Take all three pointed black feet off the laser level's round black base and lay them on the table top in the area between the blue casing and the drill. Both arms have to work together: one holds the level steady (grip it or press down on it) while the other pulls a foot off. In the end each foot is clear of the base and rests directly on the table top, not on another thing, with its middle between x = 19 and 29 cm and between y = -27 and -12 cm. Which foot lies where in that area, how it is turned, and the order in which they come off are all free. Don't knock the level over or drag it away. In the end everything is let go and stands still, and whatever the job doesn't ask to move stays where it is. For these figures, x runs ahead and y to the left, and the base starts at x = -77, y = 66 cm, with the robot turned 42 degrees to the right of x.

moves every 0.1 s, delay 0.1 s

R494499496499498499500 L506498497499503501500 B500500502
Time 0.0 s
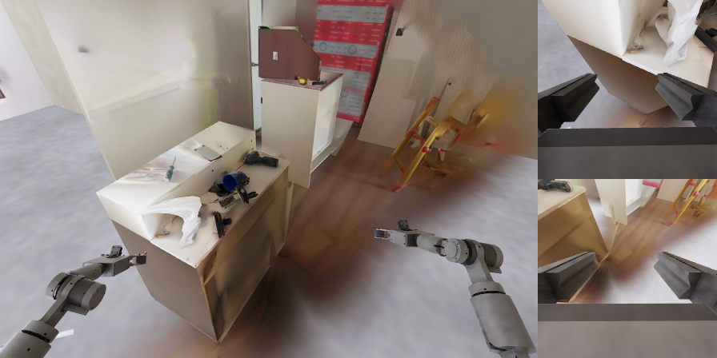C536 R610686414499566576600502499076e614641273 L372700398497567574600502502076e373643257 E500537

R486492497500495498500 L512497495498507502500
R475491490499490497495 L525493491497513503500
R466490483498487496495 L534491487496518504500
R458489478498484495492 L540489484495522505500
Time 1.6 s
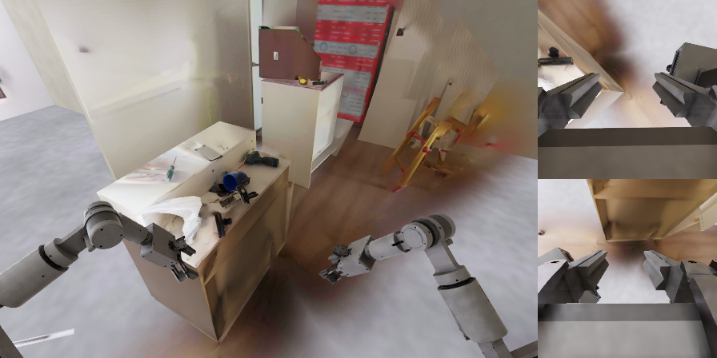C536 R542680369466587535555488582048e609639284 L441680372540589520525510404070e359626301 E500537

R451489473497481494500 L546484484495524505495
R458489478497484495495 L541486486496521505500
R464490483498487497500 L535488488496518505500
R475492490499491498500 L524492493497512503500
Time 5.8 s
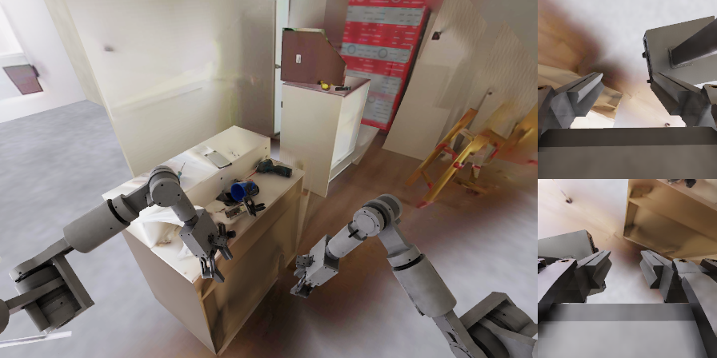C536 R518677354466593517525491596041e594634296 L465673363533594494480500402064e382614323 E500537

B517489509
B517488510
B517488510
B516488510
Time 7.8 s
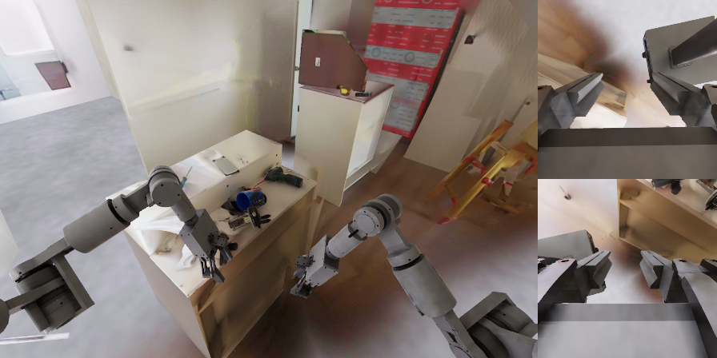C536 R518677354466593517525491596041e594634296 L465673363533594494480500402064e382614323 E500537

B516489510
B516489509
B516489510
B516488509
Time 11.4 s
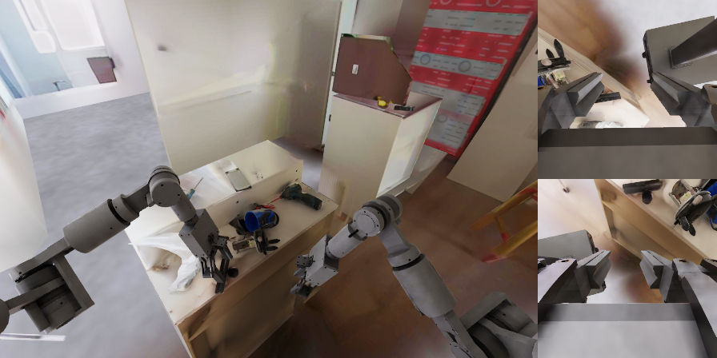C536 R518677354466593517525491596041e594634296 L465673363533594494480500402064e382614323 E500537

B516488510
B516488509
B516488509
B516488510
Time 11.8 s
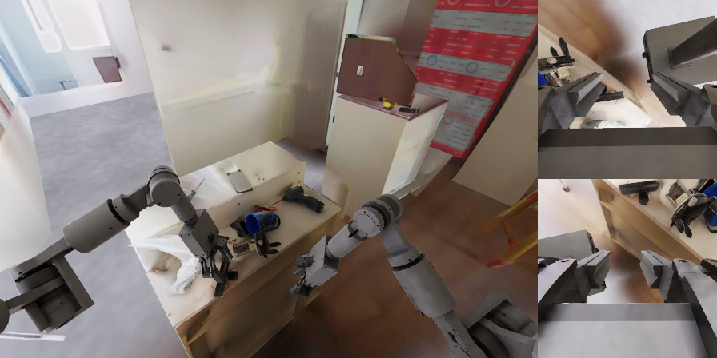C536 R518677354466593517525491596041e594634296 L465673363533594494480500402064e382614323 E500537

B516488510
B516488510
B516489510
B516489509
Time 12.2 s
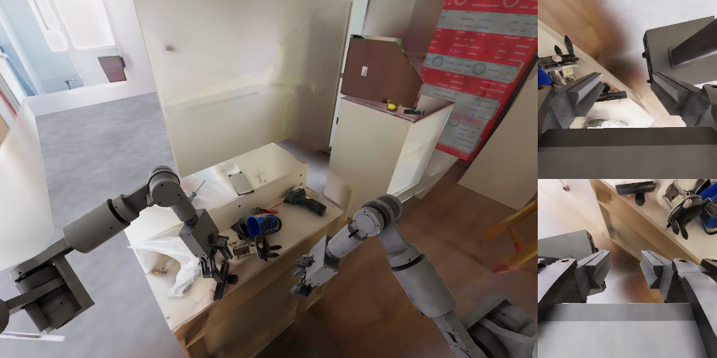C536 R518677354466593517525491596041e594634296 L465673363533594494480500402064e382614323 E500537

B516489509
B516488509
B516488509
B516488510
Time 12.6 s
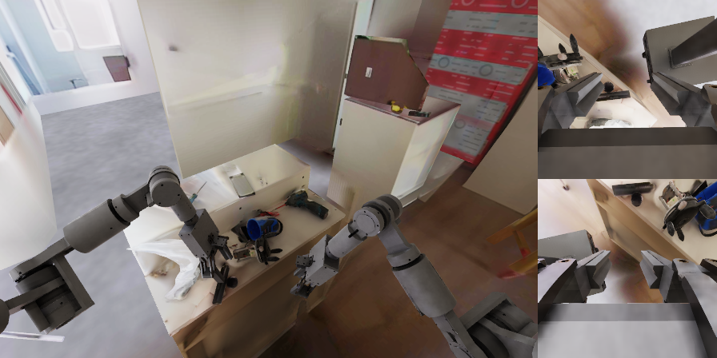C536 R518677354466593517525491596041e594634296 L465673363533594494480500402064e382614323 E500537

B516488510
B516488510
B516489510
B516489509
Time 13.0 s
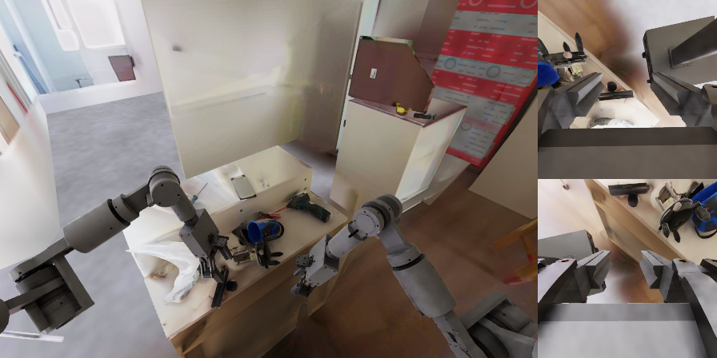C536 R518677354466593517525491596041e594634296 L465673363533594494480500402064e382614323 E500537

B515489509
B515488510
B515488509
B516488510
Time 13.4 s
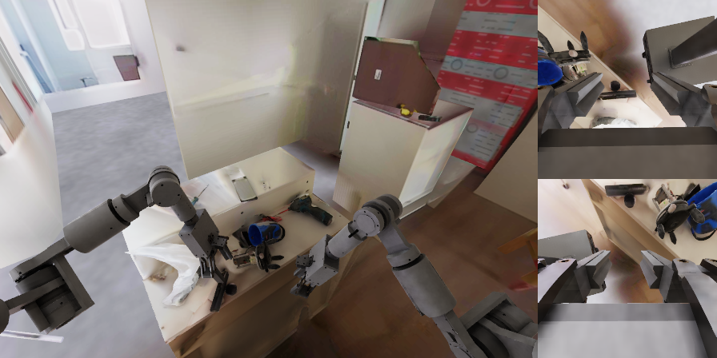C536 R518677354466593517525491596041e594634296 L465673363533594494480500402064e382614323 E500537

B516488510
B516488509
B516488510
B516488509
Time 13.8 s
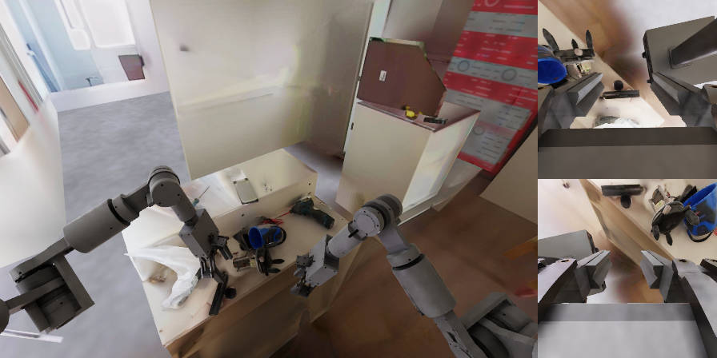C536 R518677354466593517525491596041e594634296 L465673363533594494480500402064e382614323 E500537

B516489510
B516489510
B516489510
B516488510
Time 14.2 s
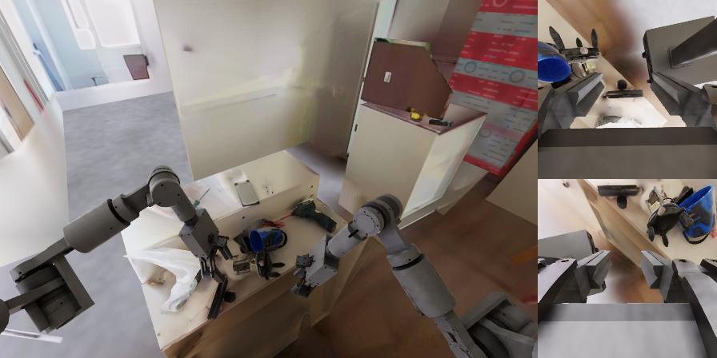C536 R518677354466593517525491596041e594634296 L465673363533594494480500402064e382614323 E500537

B516488509
B516488509
B516488509
B515488510
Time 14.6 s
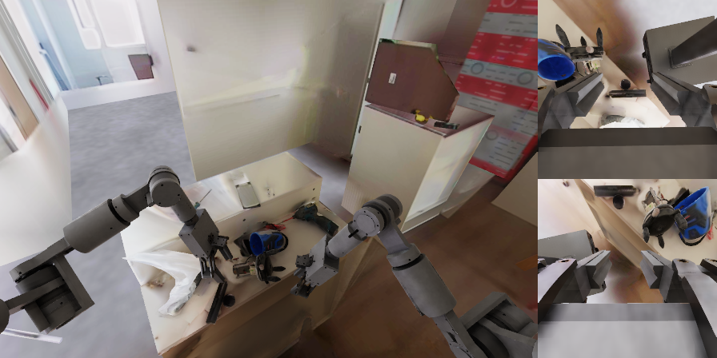C536 R518677354466593517525491596041e594634296 L465673363533594494480500402064e382614323 E500537

B515488510
B515488510
B516489510
B516489509
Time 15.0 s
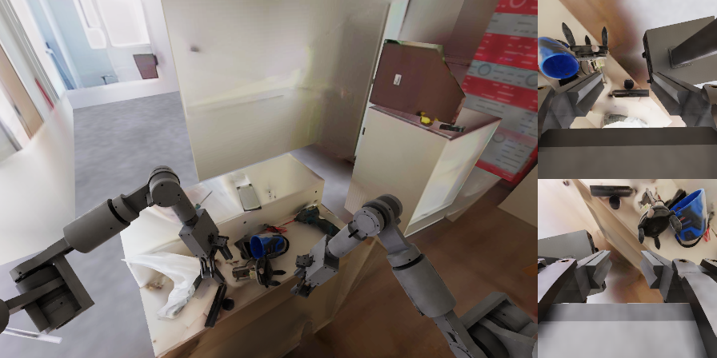C536 R518677354466593517525491596041e594634296 L465673363533594494480500402064e382614323 E500537

B516489509
B516488509
B516488510
B516488510
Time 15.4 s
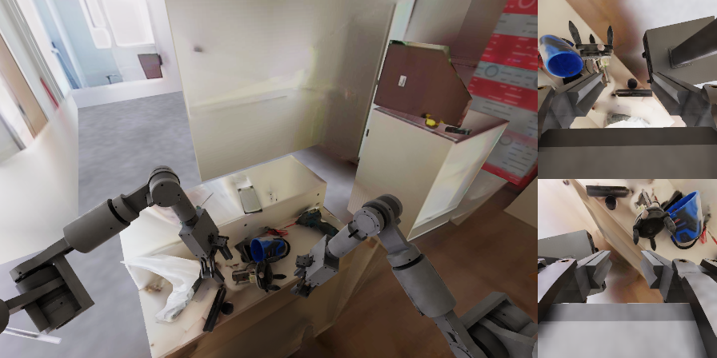C536 R518677354466593517525491596041e594634296 L465673363533594494480500402064e382614323 E500537

B516488510
B516488510
B515488509
B515488509
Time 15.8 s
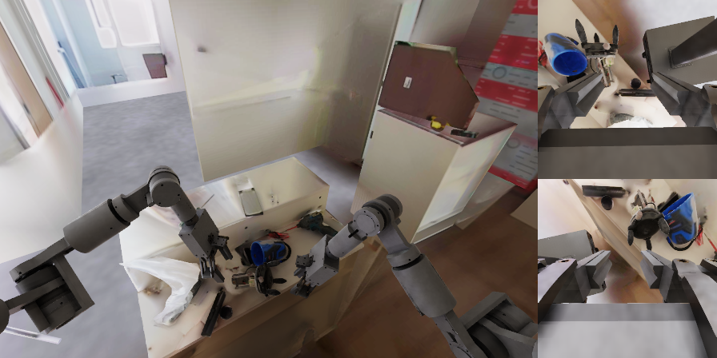C536 R518677354466593517525491596041e594634296 L465673363533594494480500402064e382614323 E500537

B515489509
B516489510
B516489510
B516488510
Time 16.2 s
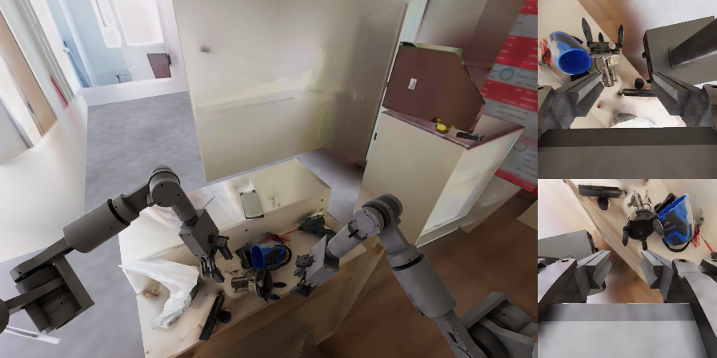C536 R518677354466593517525491596041e594634296 L465673363533594494480500402064e382614323 E500537

B516488510
B516488509
B516488509
B516488509
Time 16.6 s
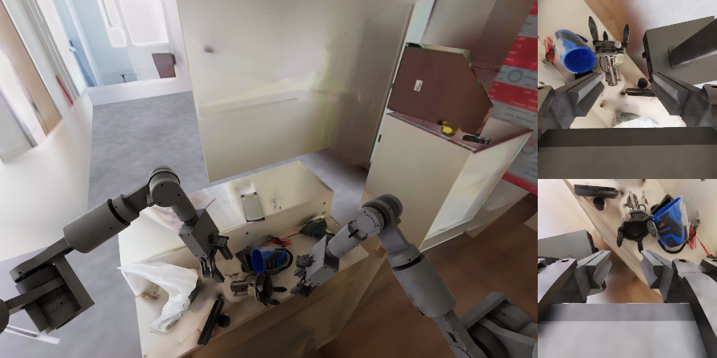C536 R518677354466593517525491596041e594634296 L465673363533594494480500402064e382614323 E500537

B515489510
B515489510
B515489510
B516488510
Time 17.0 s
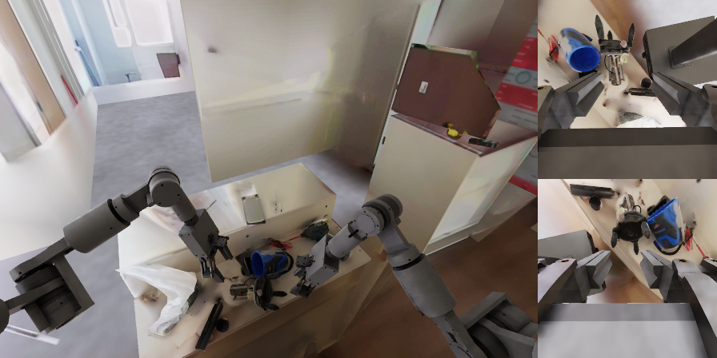C536 R518677354466593517525491596041e594634296 L465673363533594494480500402064e382614323 E500537

B516488509
B516488509
B516488510
B516488510
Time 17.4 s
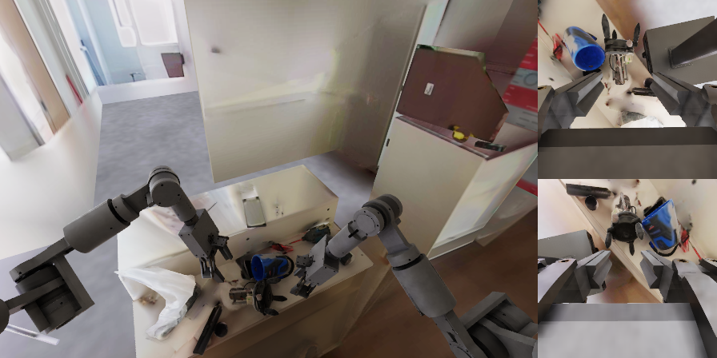C536 R518677354466593517525491596041e594634296 L465673363533594494480500402064e382614323 E500537

B516489510
B516489510
B511492507
B507494504
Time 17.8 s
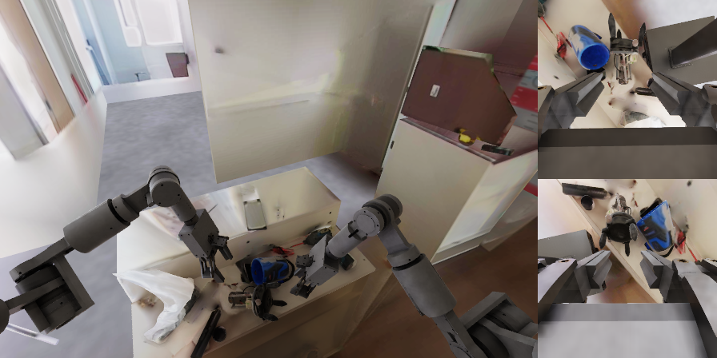C536 R518677354466593517525491596041e594634296 L465673363533594494480500402064e382614323 E500537

hold
hold
hold
hold
